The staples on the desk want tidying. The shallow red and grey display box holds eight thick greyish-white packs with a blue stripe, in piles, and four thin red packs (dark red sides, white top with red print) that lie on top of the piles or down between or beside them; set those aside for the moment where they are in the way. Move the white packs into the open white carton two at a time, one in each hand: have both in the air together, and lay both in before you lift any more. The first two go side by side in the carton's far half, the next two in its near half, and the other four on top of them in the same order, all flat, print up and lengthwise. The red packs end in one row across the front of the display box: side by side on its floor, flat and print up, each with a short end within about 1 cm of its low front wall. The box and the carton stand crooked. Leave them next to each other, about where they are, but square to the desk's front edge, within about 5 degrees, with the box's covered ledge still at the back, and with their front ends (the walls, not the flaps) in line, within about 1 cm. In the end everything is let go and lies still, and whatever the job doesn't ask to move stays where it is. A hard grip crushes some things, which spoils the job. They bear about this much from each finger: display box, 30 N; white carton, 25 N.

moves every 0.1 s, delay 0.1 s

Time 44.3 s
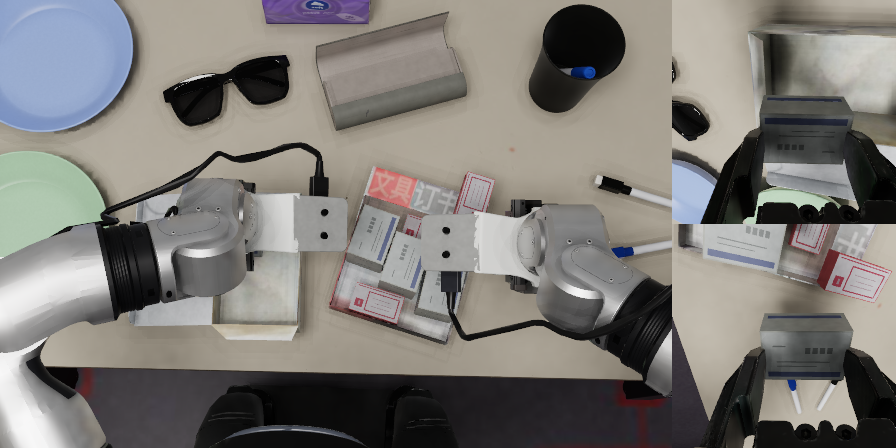C575 R541701299501598522501478598048e564637258 L475704304499598520498520402047e442645276

R501499502 L500498501
R501499502 L501498501
L501498501
L502499501
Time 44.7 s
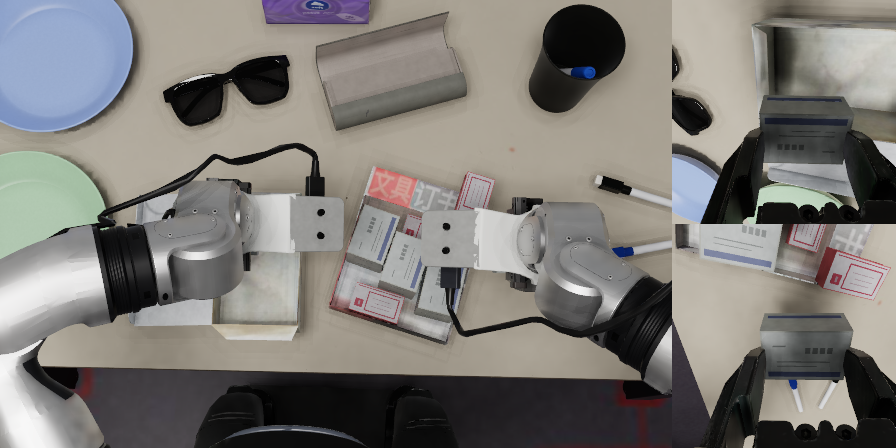C575 R541701300501598522502478598048e564637259 L474704305499598522498522402047e442645276

L502499501
L502499501
hold
hold
hold
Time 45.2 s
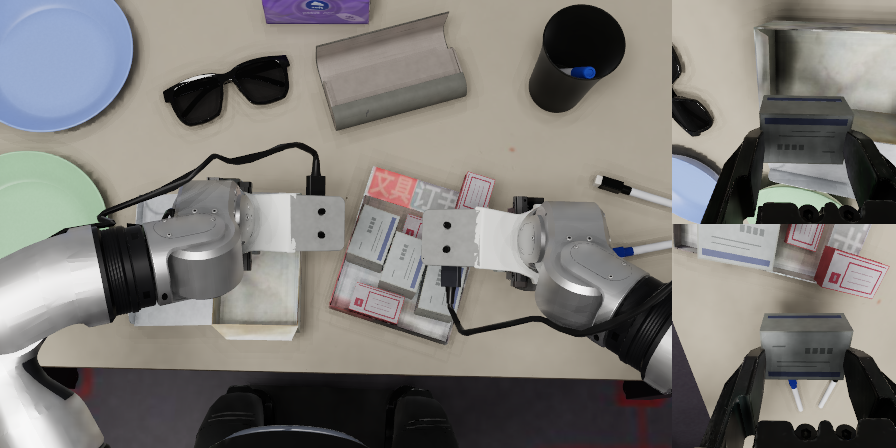C575 R541701300501598522503478598048e564637259 L475703305499598522499522402047e442645276

hold
L499504502
L498507504
L499514504
L499519503
L497523503
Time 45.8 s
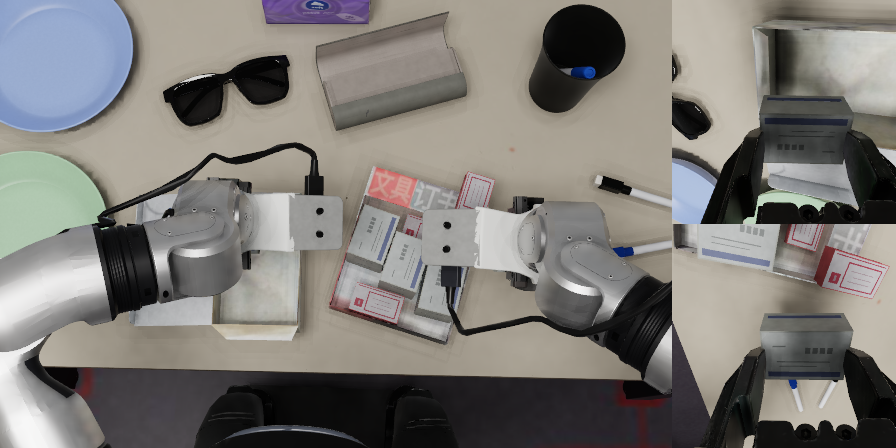C575 R541701300501598522503478598048e564637259 L474707305500598522499522402047e442647277

L495522505
L496522504
L498522503
L500520502
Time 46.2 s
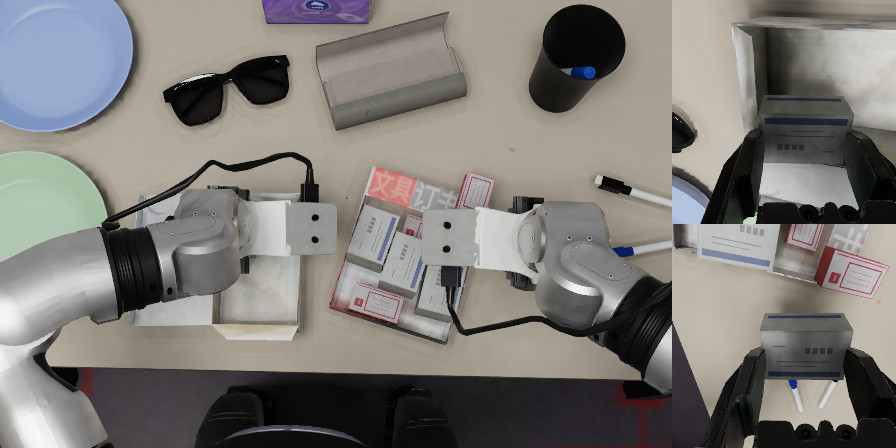C575 R541701300501598522503478598048e564637259 L473715306500598521499521402047e441652277

L500517502
L500510502
L500504502
hold
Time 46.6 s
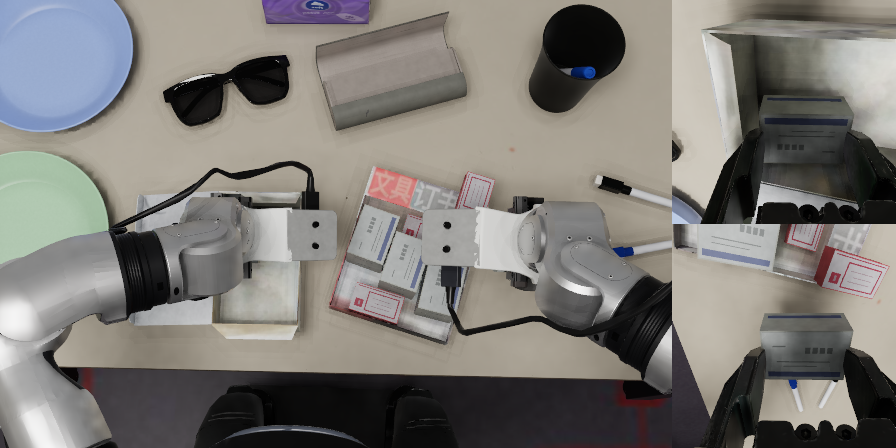C575 R541701300501598522503478598048e564637259 L473720306500598522499522402047e442656278

hold
L500501500500500500514
L500501500500500500510
L500500500500500500506
